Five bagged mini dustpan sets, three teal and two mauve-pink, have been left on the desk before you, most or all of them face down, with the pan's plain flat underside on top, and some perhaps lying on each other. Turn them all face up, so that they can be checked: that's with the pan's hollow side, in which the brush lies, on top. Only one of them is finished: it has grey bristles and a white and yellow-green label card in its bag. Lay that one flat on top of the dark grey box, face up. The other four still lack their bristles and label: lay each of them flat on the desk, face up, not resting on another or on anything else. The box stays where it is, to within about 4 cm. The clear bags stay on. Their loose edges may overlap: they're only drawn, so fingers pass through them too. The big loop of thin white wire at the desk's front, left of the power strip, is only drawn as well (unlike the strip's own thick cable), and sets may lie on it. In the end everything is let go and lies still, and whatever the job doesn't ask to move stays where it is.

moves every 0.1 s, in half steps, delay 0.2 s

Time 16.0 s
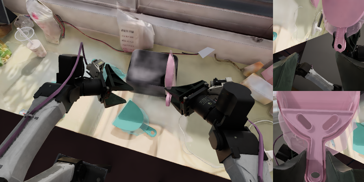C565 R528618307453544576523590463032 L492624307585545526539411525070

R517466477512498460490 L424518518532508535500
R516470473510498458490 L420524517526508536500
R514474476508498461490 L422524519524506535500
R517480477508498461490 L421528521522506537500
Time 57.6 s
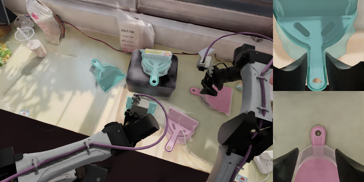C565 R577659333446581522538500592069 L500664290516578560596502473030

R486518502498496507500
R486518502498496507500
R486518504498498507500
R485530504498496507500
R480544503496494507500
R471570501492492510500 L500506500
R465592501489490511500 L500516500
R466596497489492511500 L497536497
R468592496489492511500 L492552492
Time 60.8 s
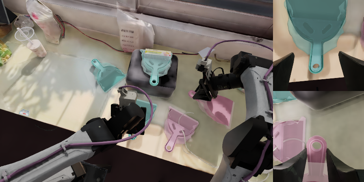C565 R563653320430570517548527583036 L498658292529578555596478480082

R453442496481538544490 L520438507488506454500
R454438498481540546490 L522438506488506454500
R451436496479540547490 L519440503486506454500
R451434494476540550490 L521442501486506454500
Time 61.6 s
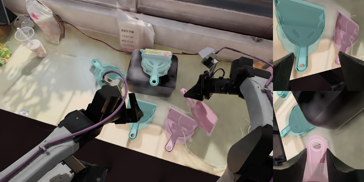C565 R552646319420549533559558556036 L498647297553569549582444491082

R445434479464534557490 L515444494486508454500
R440436477460532558490 L512448491484508455500
R437440473458528559490 L510452489484508455500
R438444471454528560490 L509454487482508457500
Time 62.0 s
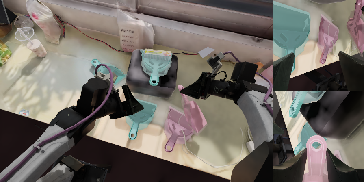C565 R547640320421537548558571541036 L499640301566559547569427496082

R440448470452526560490 L509452487482508457500
R445452471449526559490 L507452488482508457500
R448458477451528557490 L505454488482506457500
R452462482452530554490 L510458489480506458500
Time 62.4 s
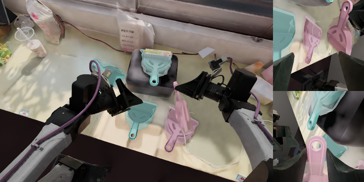C565 R540634320422524558545585526036 L499634303576547545552415501082

R455466487454532552490 L512460491479508458500
R458466490455532549490 L523462494477508459500
R465468495460532546490 L528470495475508461500
R477474500472524534490 L522482490476506471500
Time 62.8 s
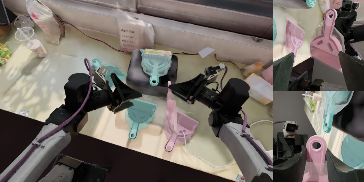C565 R532629317427516566526596505036 L500626305584531545533406505082

R484478500479522528490 L522488488477506477500
R484480500483518523490 L524486489482508480500
R483480498485516521490 L523486492485508483500
R485480500490512517490 L518492491486506487500
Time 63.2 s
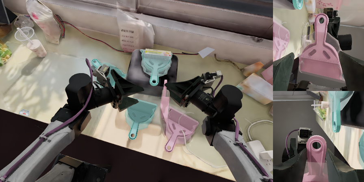C565 R528626317433515573510599490036 L504623308587521544518402511082

R487482499493512514490 L516492490491506488500
R487484497493510514490 L514492492491506488500
R486484495493510514490 L515496496491504488500
R491484496495508512490 L511498495492504492500
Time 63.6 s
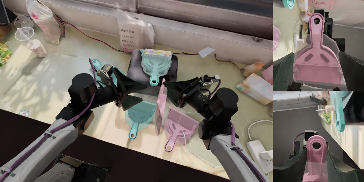C565 R526624317437514577502599483036 L506620308589516543511402515082

R491486496496506509490 L509500494492504494500
R491488496498504507490 L509500494495504495500
R492490494500502506490 L506500492497504497500
R492490494 L504502493496504499500
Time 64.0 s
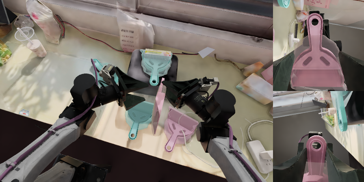C565 R525623317440514579497598480036 L508619309590513542506402518082

R494490493 L502502491
R494490493 L502502491
R494490493 L502502491
R492490494 L502502491
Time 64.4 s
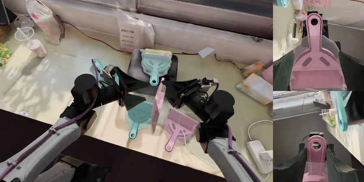C565 R525623317441514580495598479036 L508619309590513542505402519082

R492490494 L502502491
R494490493 L502502491
R494490493 L502502493
R492490494 L502502493
R492490492 L503502495
R494490493 L501502496
R494490491 L501502496
R494490491 L501502496
R494490493 L501500496
R492490494 L501500496
R492490494 L501502496
R494490493 L501500496
R494490493 L501500496
R492490494 L501500496
R497492495 L505500503501504498500
R499496498 L509502510
R498494499 L528502521501506496500
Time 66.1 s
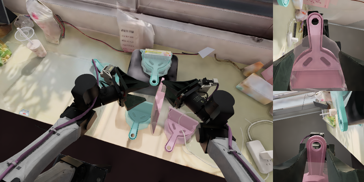C565 R525623317441514580495598479036 L509619308590513542505402519082

R497498497 L545496527500508494500
L556486522502506493500
L557472520506502492500
L549466512509498494500
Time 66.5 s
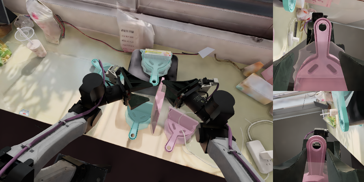C565 R525623318441513580495598480036 L513624310591514538505403522082

L539468513507496494500
L526470514507496496500
L519470516507496496500
L513470517507496496460
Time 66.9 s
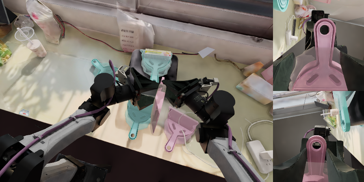C565 R525622318442512580495598481036 L521623310592513536505403522082

L508474514507496496460
L506474515507496496460
L506480513505498497460
R499494502 L505484511504498499466
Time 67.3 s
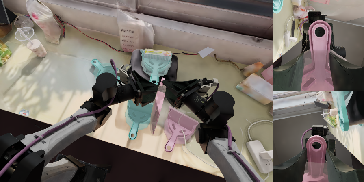C565 R525623317441513580494598480036 L522622310592512537504402521039

R499492502 L505488511504498499471
R499492502 L503486512504498499471
R499492502 L503486512504498499471
R499492502502498499535 L503486512
R499492502502500499535 L503486512
R506492500502500499540 L497486513
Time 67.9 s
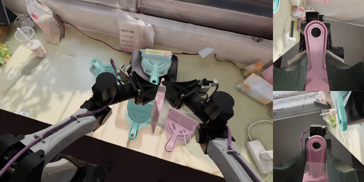C565 R525623317441513580494598480037 L522621310592511537504402520030

R516494500501500498514 L491482513506498498490
R538492488498498486508 L469490515510500508490
R562492477498498476500 L449496520515502519490
R578476467504496462500 L440494516524504527490
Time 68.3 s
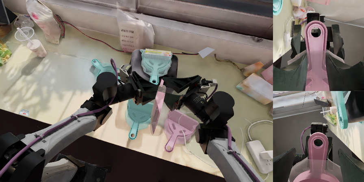C565 R525624316440515578494597477081 L522623311592514538505403522030

R576460459514490453500 L445480504537510530490
R552460470520488457500 L465468499539514521490
R549466468521486453500 L467478499539514523490
R557478458512486451500 L465492499537514530490
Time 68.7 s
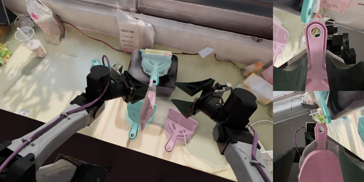C565 R537625310442531575505594465081 L513629314587530539522406524030

R548478471516488459500 L471488499533512522490
R554472471521486453500 L470484506537512523490
R558476462511484449500 L463492508537510530490
R550480470513488457500 L470488510533506522490
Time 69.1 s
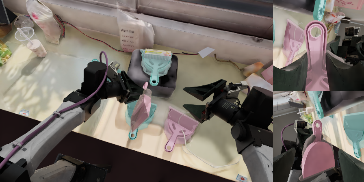C565 R544623304444542571521591463081 L508633313584541536538409516030

R559480474518486450500 L467490515536506526490
R566490462507488448500 L460498515535506532490
R559494474509492456500 L467492515531506525490
R566496476509488450500 L463494518534506528490
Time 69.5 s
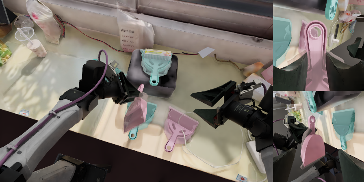C565 R551620297447552567537585463081 L503637312578552536553415507030

R569502463499488449500 L459498517532506533490
R561502473501490456500 L467492517528504526490
R569504473500490452500 L464494520532504527490
R575508462493488452500 L458500520532504533490
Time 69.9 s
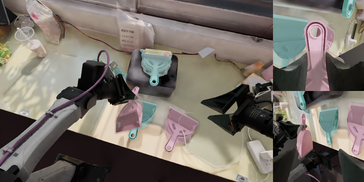C565 R559617292455561565553577465081 L497642312569562537567426499030

R563508471496490460500 L465496516526504526490
R568506467496488455500 L461500519527504530490
R573506456492488453500 L459504517528506534490
R563506465492492461500 L467498517526504526490
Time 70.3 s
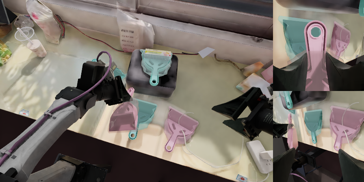C565 R568617287464569562567566466081 L492646312560569541578437492030

R565504466494490460500 L463500516527506530490
R566506460490490461500 L457510511526506536490
R567504457490490461500 L451522509526506543490
R560504461490490463500 L446534506525506547490
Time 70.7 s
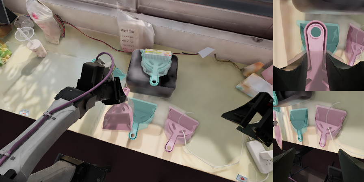C565 R576616281474576559578553466081 L486649314549574546586452485030

R546506471490492472500 L442554501524506550490
R535506476490494480500 L440564501524506550490
R524504483492496486500 L445572502522504544490
R519504487494496491500 L449576501519502539490
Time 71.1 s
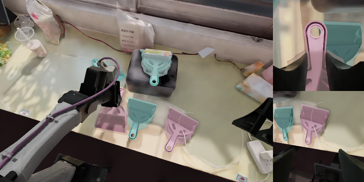C565 R583616277484581557586540468081 L480656315535578552594473478030

R513504488494496493500 L462556498512502528490
R512506491495498495500 L467556494504502524490
R510504491495498495500 L473556499505502519490
R510504491495498495500 L478556495502502516490
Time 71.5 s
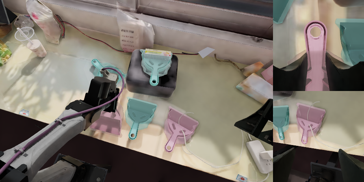C565 R585616276486582556587537468081 L474665316522578559596491474030

R510504491495498495500 L482552488499502513490
R510504491495498497500 L489534490500502508490
R508504492 L491526490500500506490
R508504492 L490526486495500505490
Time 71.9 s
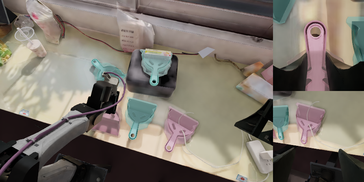C565 R585616276486582555588537468081 L472672317518577561596498474030

R508504492 L490526484495500505490
R508504492 L492526484495500503527
R508504492 L492526484495500503527
R508504492 L492526484493500504523
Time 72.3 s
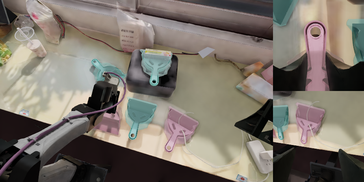C565 R585616276486582555588537468081 L472672317518576562597499474031

R508504492 L493516488
R509502494 L493516489
R505500497 L493516489
L493516489
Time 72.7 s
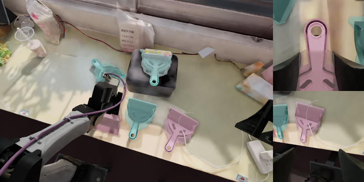C565 R585616275485583554588536468081 L472673317517577561597499474056

L493496489
L493476489
L489446490
L490416503500502500500
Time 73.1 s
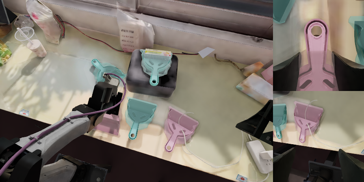C565 R586616275486583554588535469081 L471673316517578560597499474056

L497406519508502498500
L493396529511502495500
L482400519507502496500
L480396518507502496500
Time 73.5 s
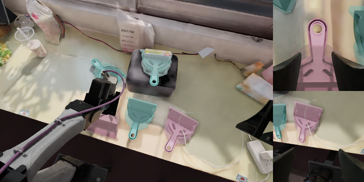C565 R586616275486583554588535468081 L469665313513583554597501474056

L478392518507504494500
L471392516507504494500
L477410514507504494500
L477410514507506496500
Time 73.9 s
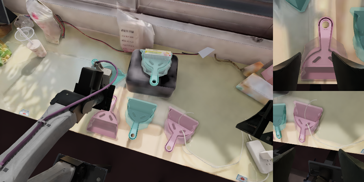C565 R586616275486583554588535468081 L464653313512585551597502475056

L472410510503506497500
L476420512505504497500
L474420513505506497500
L470422506501506498500
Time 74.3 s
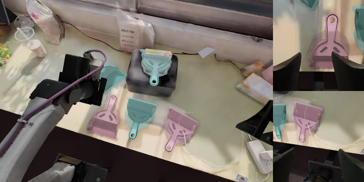C565 R586616275486583554588535468081 L458641313511586550597501476056

L473430509501506498500
L480434511503506497500
L482442509501506498500
L482446509503504497500
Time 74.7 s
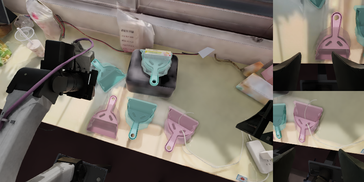C565 R586616275486583554588535468081 L453630313511587548597501476056

L486454510505504497500
L489460507503504497500
L491466505503504497500
L493468506503504497500
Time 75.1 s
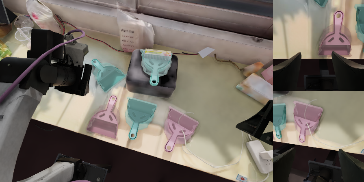C565 R586616275486583554588535468081 L450624314511588546597501475056

L493470504503504497500
L493470506
L493470504
L495472503
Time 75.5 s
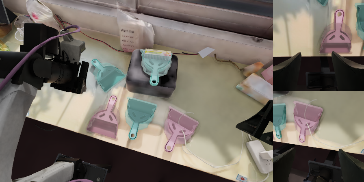C565 R586616275486583554588535468081 L448621314511589545597501475056

L497476505
L499482504
L501486504
L501488504
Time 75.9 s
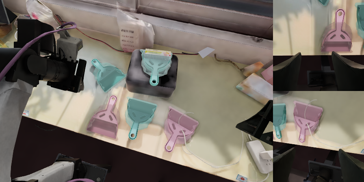C565 R586616275486583554588535468081 L447618314511588545597501474056

L501486504
L501488504
L501486502
L501486502
L501486502
L501486504
L501486504
L502488501
L502492501
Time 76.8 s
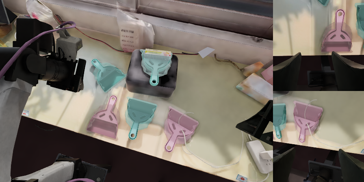C565 R586616275486583554588535468081 L447618314512588545597500474056

L501492502
L501492502
L501492502
L501492502
L501492502
L502492501
L502494501
L500496500
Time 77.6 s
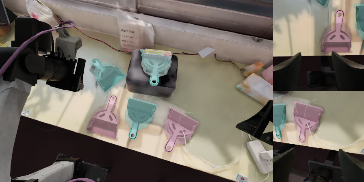C565 R586616275486583554588535468081 L447618314513588546596500474056

L500496500
L500496500
hold
hold
